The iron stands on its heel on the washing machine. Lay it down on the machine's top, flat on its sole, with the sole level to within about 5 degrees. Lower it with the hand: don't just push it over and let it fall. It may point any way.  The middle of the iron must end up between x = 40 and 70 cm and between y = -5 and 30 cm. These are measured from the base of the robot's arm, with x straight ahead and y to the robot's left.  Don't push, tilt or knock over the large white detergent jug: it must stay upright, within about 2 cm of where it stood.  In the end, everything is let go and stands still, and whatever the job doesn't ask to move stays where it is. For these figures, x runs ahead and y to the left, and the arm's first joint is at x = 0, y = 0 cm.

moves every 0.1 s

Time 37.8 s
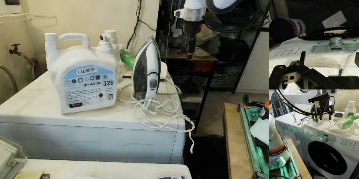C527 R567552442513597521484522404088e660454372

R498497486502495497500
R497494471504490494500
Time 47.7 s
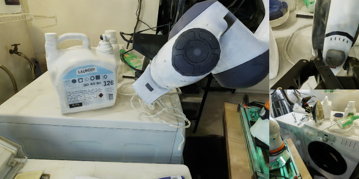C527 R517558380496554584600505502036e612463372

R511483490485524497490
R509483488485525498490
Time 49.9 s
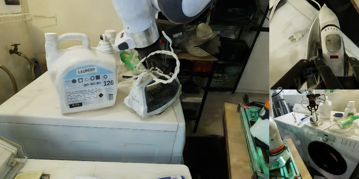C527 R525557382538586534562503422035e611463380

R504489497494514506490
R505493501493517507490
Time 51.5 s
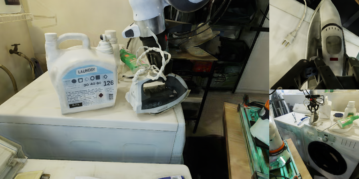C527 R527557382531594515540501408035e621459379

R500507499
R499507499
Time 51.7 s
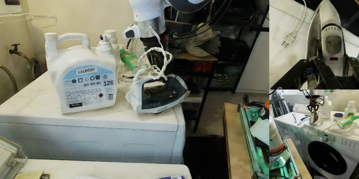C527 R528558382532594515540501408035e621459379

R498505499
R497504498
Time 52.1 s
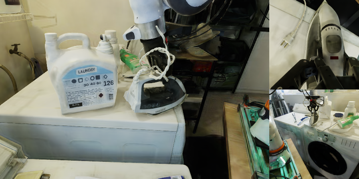C527 R528559382531594514540501408035e621459379

R498500499
R498499499
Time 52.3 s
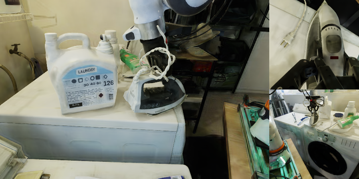C527 R527559382531594514540501408035e621459379

R498499499
R498498499
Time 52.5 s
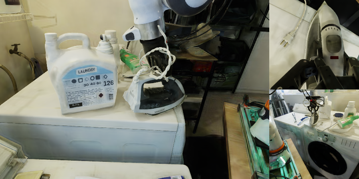C527 R527560382531594514541500409035e620459379

R499498499
R499497499
R499497499
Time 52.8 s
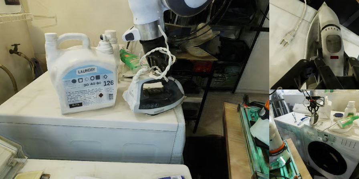C527 R527560382531594514541500409035e620459379

R500497499
R500496499
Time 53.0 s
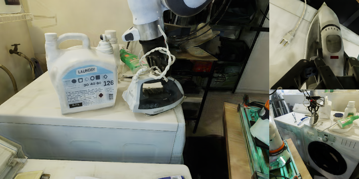C527 R527560382531594514540500409035e620459380

R501496499
R501496499
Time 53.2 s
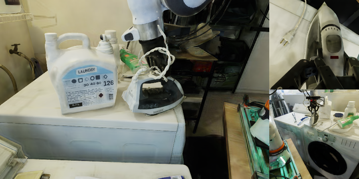C527 R527560382531594514540500409035e620459380

R502496500
R502496500
R502497500500500499527
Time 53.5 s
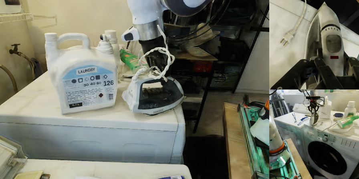C527 R526560382531594514541500409035e620459380

R502497500500500499527
R502497500500500499527
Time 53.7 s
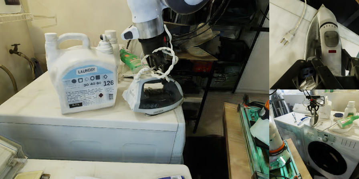C527 R526558381531594514541500409047e620459380

R503501500500500500519
R505508501500500499511
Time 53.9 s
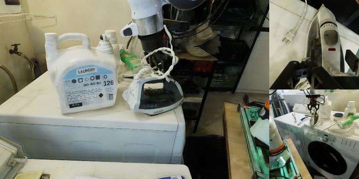C527 R526557381531594514541500409061e620459379

R506510501
R506510501
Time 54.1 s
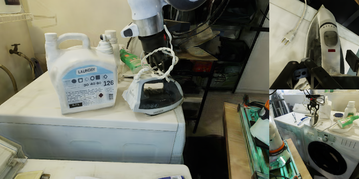C527 R526557381532594514541500409062e620459379

R504509501
R501506501
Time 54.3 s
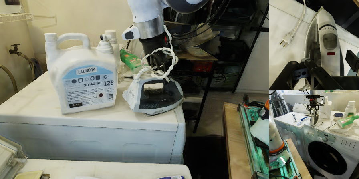C527 R528558381533593514541499409062e620459379

R498503501
R497502501
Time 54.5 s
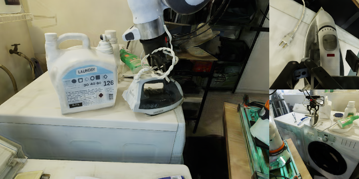C527 R528559381533593514541499409062e620459379

R496501501
R497501501
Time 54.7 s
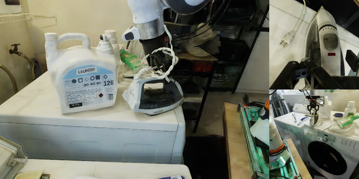C527 R527559382532594514540500409062e620459380

R495485499499500503500
R493469497498500505500
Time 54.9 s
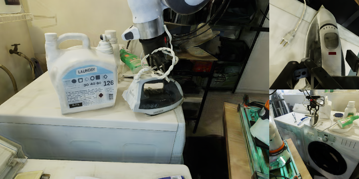C527 R527558381531594513540500408062e620459379

R494454498495500511500
R496444499494500515500
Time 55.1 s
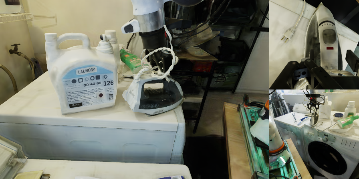C527 R525553380527596510540499408062e623458378

R503438503493500518500
R510437505493500519500
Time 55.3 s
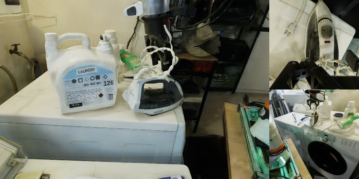C527 R523544380518598506539498408062e629456376

R517439508493499519500
R522442509494499519500
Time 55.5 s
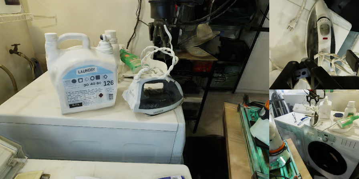C527 R524537381511599502539498408062e636455374

R519461507496499513500
R516479505499499508500
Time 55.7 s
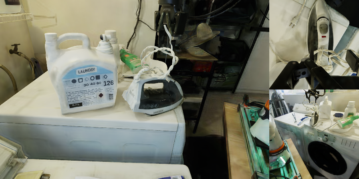C527 R527527382501600499539499408062e645454371

R510495502500499503500
R505503501
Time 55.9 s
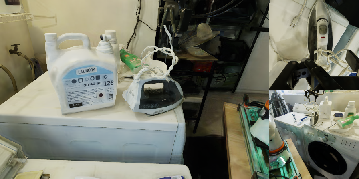C527 R528525382499600499539499408062e648454370

R502505501
R501503501
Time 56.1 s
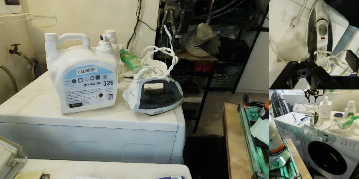C527 R528527382499600499540499408062e648454370

hold
hold
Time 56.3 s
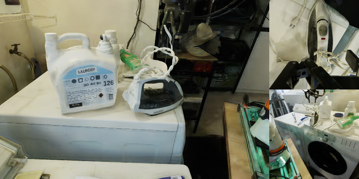C527 R528527383500600499540499408062e648454370

hold
hold
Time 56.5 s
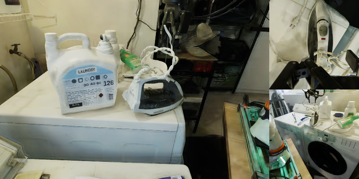C527 R528527383500600499540499408062e648454370

hold
hold
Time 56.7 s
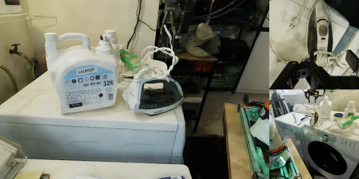C527 R528527383500600499540499409062e648454370

hold
hold
